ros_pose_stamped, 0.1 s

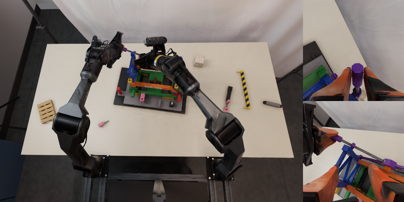R 434 47 308, 59 46 -66, 32 -89 -33, 50. L 516 173 257, 67 -19 -72, 62 -40 68, 17. Camera 2 -3 980, 33 3 -94, 2 -100 -3
right_pose: {position: {x: 0.4335, y: 0.0471, z: 0.3082}, orientation: {x: -0.908, y: -0.092, z: -0.348, w: 0.217}}
right_gripper: {position: 0.0503}
left_pose: {position: {x: 0.5161, y: 0.1728, z: 0.2573}, orientation: {x: 0.795, y: 0.476, z: 0.257, w: 0.274}}
left_gripper: {position: 0.0168}

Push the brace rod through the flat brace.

right_pose: {position: {x: 0.4334, y: 0.0474, z: 0.3085}, orientation: {x: -0.908, y: -0.092, z: -0.348, w: 0.217}}
right_gripper: {position: 0.0504}
left_pose: {position: {x: 0.5153, y: 0.1655, z: 0.2477}, orientation: {x: 0.798, y: 0.483, z: 0.245, w: 0.265}}
left_gripper: {position: 0.0000}
